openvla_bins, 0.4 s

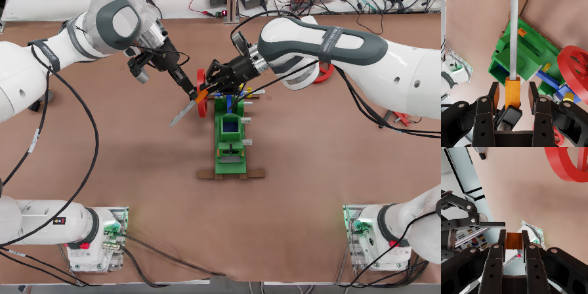R -45 -177 815, -81 34 47, 58 47 67, 20. L -87 -166 806, 46 57 68, -41 -54 74, 39. Camera 1042, -3 -33 -94

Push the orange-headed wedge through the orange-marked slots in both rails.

171 139 125 111 136 136 0 96 112 117 131 125 136 134
